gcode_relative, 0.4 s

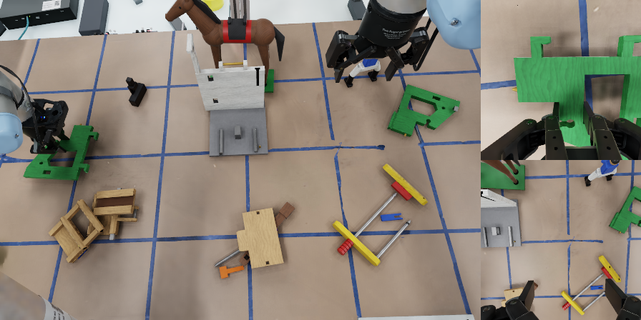R 543 -228 315, 0 1 -100, -1 -100 -1, 87. L 579 515 38, 0 0 -100, -100 9 0, 31. Camera 175 -20 791, 40 4 -91, -2 -100 -5

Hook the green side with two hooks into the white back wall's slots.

T2 G91 G1 X0.5 Y0.3 Z22.8 A0.0 B0.0 C0.0 S0.0
